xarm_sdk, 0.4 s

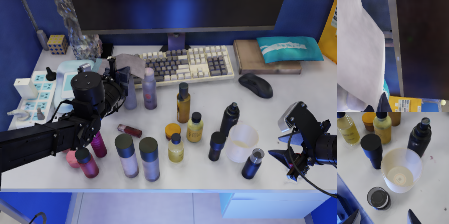R 328 -234 166, 45 56 -69, 77 -64 -1, 47. L 540 136 187, 95 -29 -14, 12 -10 99, 4. Camera 5 -2 710, 60 3 -80, 4 -100 -1
right.set_servo_cartesian([328.0, -233.5, 166.0, -179.0, -46.5, 49.9])
right.set_gripper_position(458)
left.set_servo_cartesian([539.5, 135.8, 186.5, 98.1, -3.6, 72.2])
left.set_gripper_position(37)

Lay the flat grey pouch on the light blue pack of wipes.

right.set_servo_cartesian([328.0, -233.5, 165.9, -179.1, -46.5, 49.9])
right.set_gripper_position(456)
left.set_servo_cartesian([539.6, 134.8, 189.2, 97.4, -3.5, 72.1])
left.set_gripper_position(0)
